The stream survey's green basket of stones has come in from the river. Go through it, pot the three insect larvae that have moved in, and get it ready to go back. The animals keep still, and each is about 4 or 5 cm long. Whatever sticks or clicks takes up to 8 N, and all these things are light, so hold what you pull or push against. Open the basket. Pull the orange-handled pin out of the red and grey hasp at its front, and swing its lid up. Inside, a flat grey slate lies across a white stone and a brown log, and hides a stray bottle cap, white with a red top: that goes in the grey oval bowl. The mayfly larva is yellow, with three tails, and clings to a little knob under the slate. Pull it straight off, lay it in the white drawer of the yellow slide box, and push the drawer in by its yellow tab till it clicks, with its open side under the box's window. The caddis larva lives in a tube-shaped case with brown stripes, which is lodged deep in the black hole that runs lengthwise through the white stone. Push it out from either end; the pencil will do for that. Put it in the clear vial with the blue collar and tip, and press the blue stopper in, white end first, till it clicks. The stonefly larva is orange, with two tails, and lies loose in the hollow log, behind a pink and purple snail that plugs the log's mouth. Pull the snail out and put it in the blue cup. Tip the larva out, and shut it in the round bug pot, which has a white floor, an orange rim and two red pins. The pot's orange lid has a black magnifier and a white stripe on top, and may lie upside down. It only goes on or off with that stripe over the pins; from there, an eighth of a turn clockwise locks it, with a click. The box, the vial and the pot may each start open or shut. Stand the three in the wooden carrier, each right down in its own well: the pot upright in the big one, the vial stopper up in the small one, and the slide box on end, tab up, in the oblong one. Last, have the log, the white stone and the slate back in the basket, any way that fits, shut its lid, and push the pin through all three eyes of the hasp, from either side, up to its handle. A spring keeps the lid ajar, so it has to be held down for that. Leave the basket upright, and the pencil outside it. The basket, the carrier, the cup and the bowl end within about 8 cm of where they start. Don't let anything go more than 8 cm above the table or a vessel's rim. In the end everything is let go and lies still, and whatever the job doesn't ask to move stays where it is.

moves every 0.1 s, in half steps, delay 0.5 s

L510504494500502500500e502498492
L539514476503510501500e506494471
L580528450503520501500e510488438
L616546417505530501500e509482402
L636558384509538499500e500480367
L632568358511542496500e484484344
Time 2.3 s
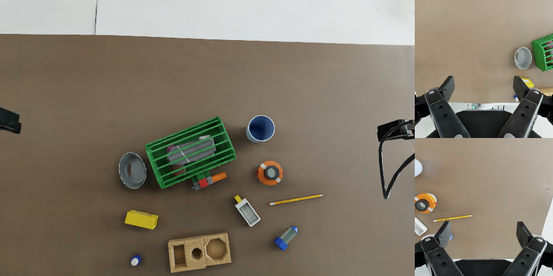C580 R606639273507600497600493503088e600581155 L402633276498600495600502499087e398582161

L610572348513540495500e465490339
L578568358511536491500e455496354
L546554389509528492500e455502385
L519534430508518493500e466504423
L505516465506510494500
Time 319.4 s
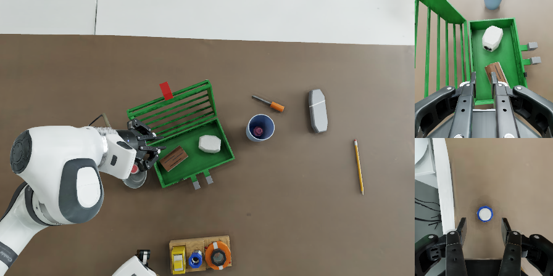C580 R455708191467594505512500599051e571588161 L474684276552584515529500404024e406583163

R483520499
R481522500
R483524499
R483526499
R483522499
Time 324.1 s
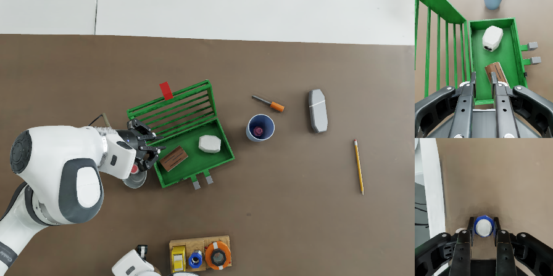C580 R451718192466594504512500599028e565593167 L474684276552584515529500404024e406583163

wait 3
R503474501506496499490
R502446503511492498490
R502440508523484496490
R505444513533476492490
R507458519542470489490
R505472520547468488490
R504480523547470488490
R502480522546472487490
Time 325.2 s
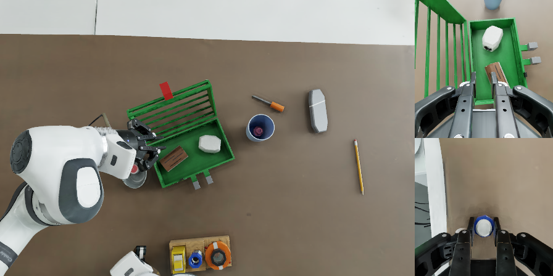C580 R451715192466594505509498600028e566592166 L474684276552584515529500404024e406583163

R499478526546474487490
R497476530546474487490
R493474532545474485490
R492476533546474484490
R488478535545474482490
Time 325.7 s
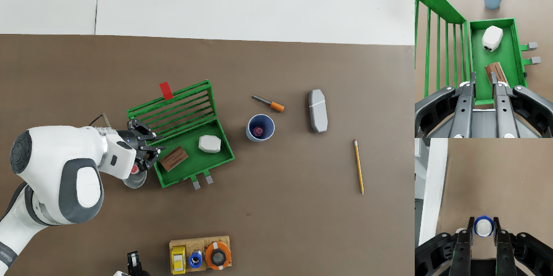C580 R452709194468592521486473595028e568589160 L474684276552584515529500404024e406583163

R487480536545476482490
R487482536546476480490
R485486537546474480490
R482488536545474478490
R480492537543474474490
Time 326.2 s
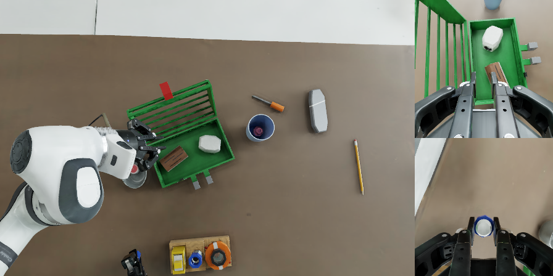C580 R453707198472588539463453580028e567588157 L474684276552584515529500404024e406583163

R479494538544474472490
R476498538543474470490
R473502537543474470490
R470504536542474468490
R470506536542476465490
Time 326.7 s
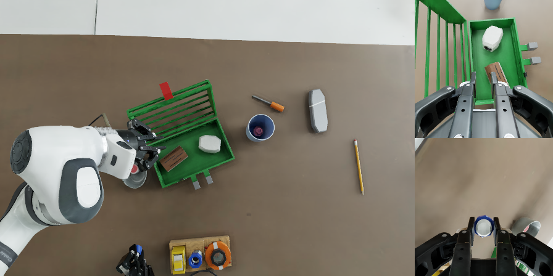C580 R455704203477579557444441558028e566588155 L474684276552584515529500404024e406583163

R470506536541476464490
R469508535541478464490
R468510533541478464490
R469512530538482466490
R467512527534484468490
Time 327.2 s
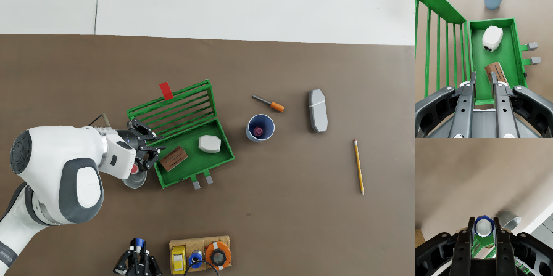C580 R456704209482567572425444534028e562590154 L474684276552584515529500404024e406583163

R466512525533484469490
R465510523532486472490
R467510522532486472490
R466512521532486472490
R466520518528488476490
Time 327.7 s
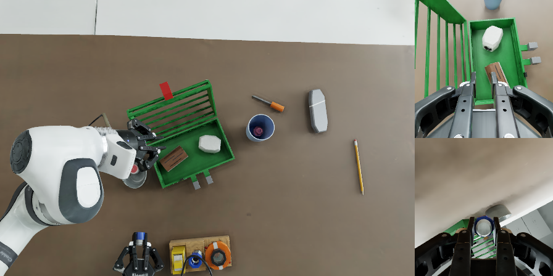C580 R456705213489554583410460514028e556594155 L474684276552584515529500404024e406583163

R465528516522490482490
R466530513518492487490
R465526512515492491490
R464516510514492496490
R466512509513492499490
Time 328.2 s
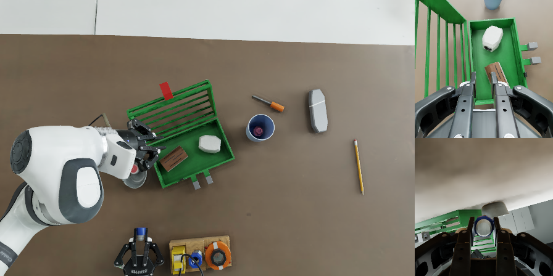C580 R457708216493543590403478503028e550598155 L474684276552584515529500404024e406583163

R467510508510492501490
R466512506510494501490
R466514506509494504490
R466514506509494504490
R466510506509494504490
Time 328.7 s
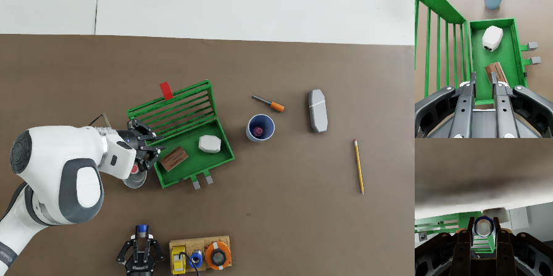C580 R456713217495538592401486500028e545603156 L474684276552584515529500404024e406583163

R468506505509494504490
R468500505510494506490
R468498505510494506490
R468500505510494506490
R468500505510494506490
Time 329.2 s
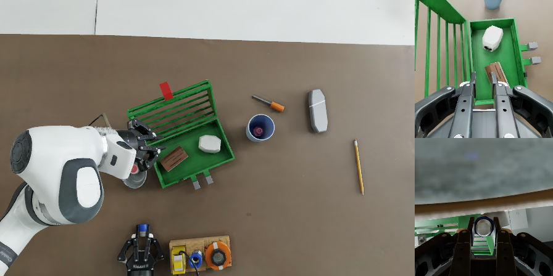C580 R456716217495538592401487500028e544604156 L474684276552584515529500404024e406583163

R468500505510494506490
R468500505510494506490
R468498505510494506490
R474502504508496505490
R482504501505498504490
R489502502
R492500502
R492500502
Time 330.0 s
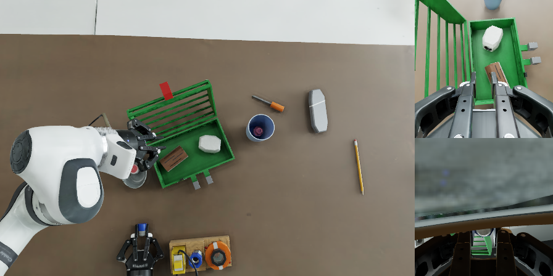C580 R455716218494537593401488498028e543605156 L474684276552584515529500404024e406583163

R492500502
R492500502
R492500502
R492500502
R494500501
R496500500
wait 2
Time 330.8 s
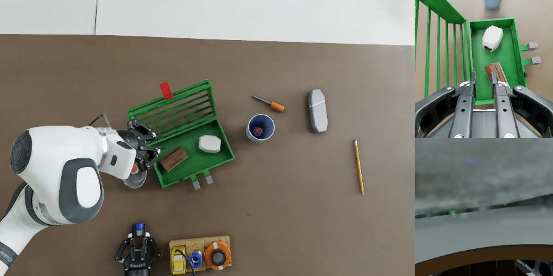C580 R453716218493535593401487497028e542606156 L474684276552584515529500404024e406583163

hold
hold
R499500498500500500519 L492508484489492504500
R499500498500500500519 L487516466476482507500
R502490473500500500519 L479520450465474512506
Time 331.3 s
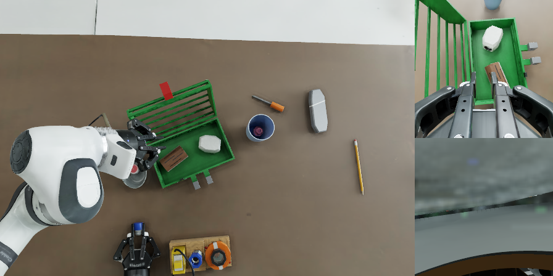C580 R452716218492534594401486497028e541607156 L474684276552584515529500404024e406583163

R506478448500502500512 L475522438459472513506
R519452454494506501500 L473516439461474512506
R533426469485512502500 L471510443463474513500
R546408491480514502500 L471506447468478512500
R558398512477516500500 L471504447470478513506
R566402521472514500500 L471504447471478515506
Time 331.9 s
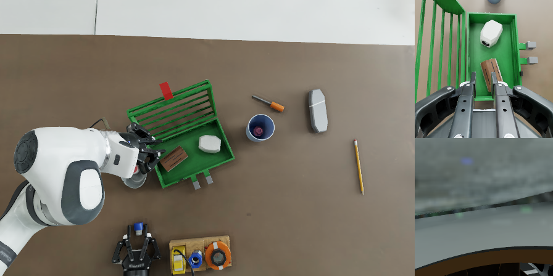C580 R452716217491534594401486496047e542606155 L473687272549586511537491408026e406583163

R569410526471512499500 L471504447471478515506
R560436518476508498500 L474500457479484512500
R565446519476508498500 L473500458479484512500
R569454522475510497500 L472500456478484513500
R576452529473512498500 L470502450474480515500
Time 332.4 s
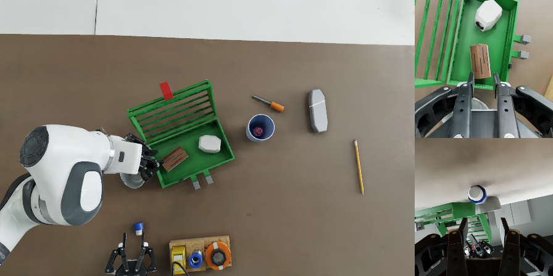C580 R453703214496538593402481504047e547600153 L471691265543590501552476418032e406583163

R563460520477508497500 L474500460480484514500
R568464527477508500500 L471500459480484514500
R576472529474508499500 L470502457480482517500
R584474539472510500500 L469502451476480519500
R571478530478508499500 L471498459481484516500
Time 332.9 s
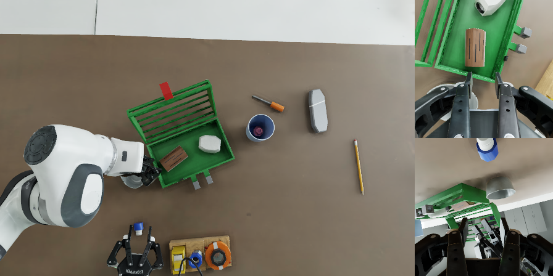C580 R461690222503548588403479514047e558592152 L469693259538592493562469428036e406583162

R574480535478508499500 L471498459480484517508
R578484533477508500500 L470500457480482517508
R585486540475510501500 L470502453477480521508
R570486531478506502500 L473500463482484517500
R571484532478508502500 L472502461482484517500
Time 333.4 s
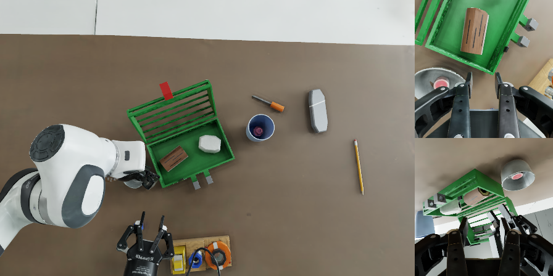C580 R471684230509557582405480524047e566587153 L467695254533593486571465439036e406583162

R572484531478510502500 L471504459482482520500
R579484539476510503500 L468506454478480522500
R563486528480506502500 L473502463483484519500
R563486532479508503500 L473502463483484522500
R567486534479510503500 L472504461481482523500
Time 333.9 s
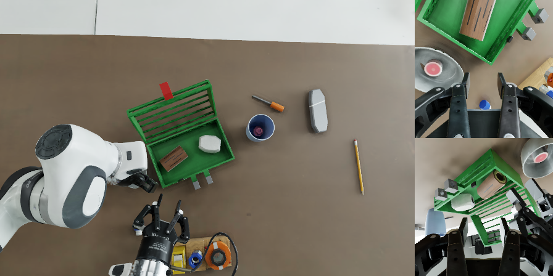C580 R482681241515564575408482534047e572585153 L464697249529593479580464451044e406583162

R573484540477510504500 L470508457480480526500
R557484533481506504500 L473506467485484521500
R555488537481506504500 L473508467485484521500
R558494538480508505500 L472508465484484524500
R563500546478510506500 L472510461481482527500
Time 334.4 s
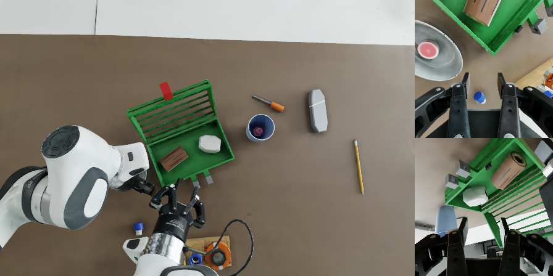C580 R493679249521571567411485544047e576584154 L462699243524593473587467463044e406583162

R550498537481506504500 L474508469484486524500
R547510540486504504500 L476508472486486523500
R545526541489500504500 L475510473486486523500
R547540544489500504500 L474512471486486523500
R538538536489498504500 L477510477488490519500
